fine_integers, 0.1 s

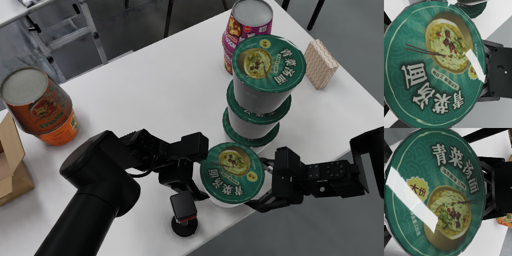R 371 -132 60, 46 62 -63, 80 -60 0, 78. L 427 -49 70, -36 -57 -74, -85 52 1, 76. Camera 234 87 781, 41 -21 -89, -46 -89 0
37141,-13158,6025,-22730,-11273,-10728,7847,42713,-4942,7024,12026,-21375,4551,7555

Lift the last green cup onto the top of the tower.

38290,-11860,9858,-22291,-11109,-11323,7406,42714,-5392,10076,11527,-20970,4836,7374
